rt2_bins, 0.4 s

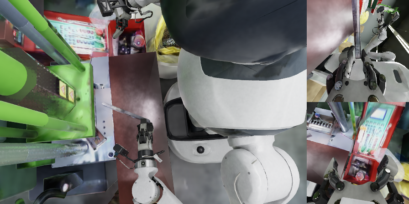R 357 -344 143, 77 22 -60, 28 -96 1, 121. L 244 73 127, -3 -95 -30, 20 -30 93, 18. Camera 217 159 937, -2 -20 -98, -100 10 0

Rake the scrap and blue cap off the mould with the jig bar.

0 128 128 128 128 128 128 0 148 99 135 112 141 178 255
